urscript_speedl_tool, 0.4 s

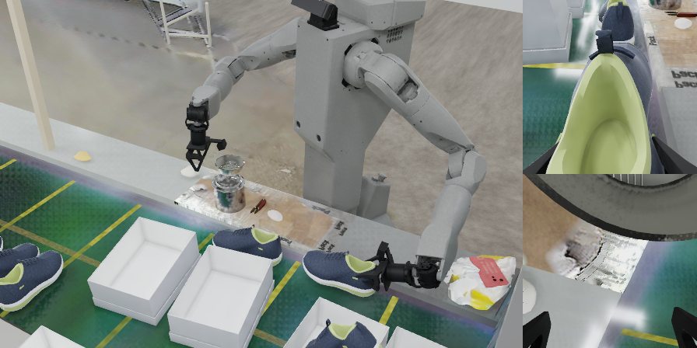R -236 1180 1804, -2 100 -3, -16 -4 -99, 89. L 322 1273 1315, -84 34 42, 44 -1 90, 62. Camera 1351, 0 56 83, 100 0 0

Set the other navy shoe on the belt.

speedl(in_tool([0.000, 0.000, 0.000, 0.00, 0.00, 0.00]), a=5) # right
rq_move(3) # right
speedl(in_tool([-0.054, 0.004, 0.020, -0.04, 0.01, -0.03]), a=5) # left
rq_move(194) # left
